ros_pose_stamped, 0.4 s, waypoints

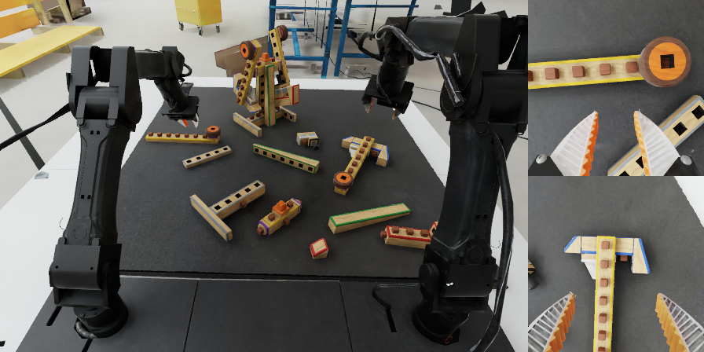R 491 -307 198, 41 -20 -89, -47 -88 -3, 63. L 580 251 104, 43 -11 -90, -13 -99 5, 28. Camera -218 11 557, 77 0 -64, 1 -100 1
right_pose: {position: {x: 0.4908, y: -0.3065, z: 0.1977}, orientation: {x: 0.941, y: -0.241, z: 0.231, w: 0.045}}
right_gripper: {position: 0.0629}
left_pose: {position: {x: 0.5797, y: 0.2511, z: 0.1039}, orientation: {x: 0.973, y: -0.058, z: 0.222, w: 0.041}}
left_gripper: {position: 0.0275}

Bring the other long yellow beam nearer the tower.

right_pose: {position: {x: 0.4837, y: -0.3031, z: 0.2068}, orientation: {x: 0.944, y: -0.235, z: 0.229, w: 0.036}}
right_gripper: {position: 0.0630}
left_pose: {position: {x: 0.5966, y: 0.2775, z: 0.0788}, orientation: {x: 0.971, y: -0.034, z: 0.238, w: 0.013}}
left_gripper: {position: 0.0272}
